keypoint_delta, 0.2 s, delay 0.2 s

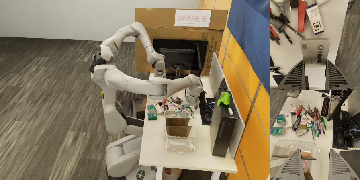R 376 1060 1306, 6 90 43, 99 -9 5, 94. L 218 1156 1746, 7 93 36, -99 3 12, 70. Base. Camera 1245, 0 56 83, 100 0 0

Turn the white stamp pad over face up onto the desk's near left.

R500500500496500500504500500 L478538514519484533497486525 B500500500
